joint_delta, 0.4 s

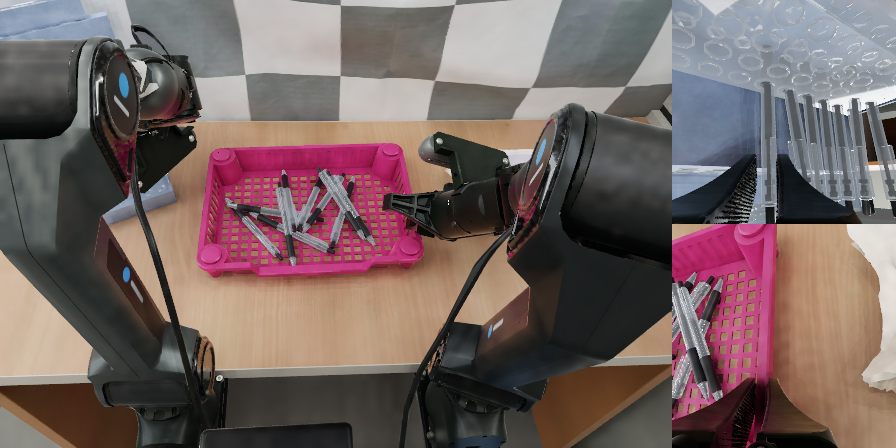R joints -21 78 -18 66 31 -73, 239 -132 44, 50 34 -80, 4 -93 -37, 7. L joints -2 91 -45 78 46 64, 339 307 125, 43 69 -58, -85 52 0, 13. Camera -192 1 581, 62 -3 -78, -2 -100 2

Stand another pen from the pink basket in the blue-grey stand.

R500504501491502508494 L430464486312577406544
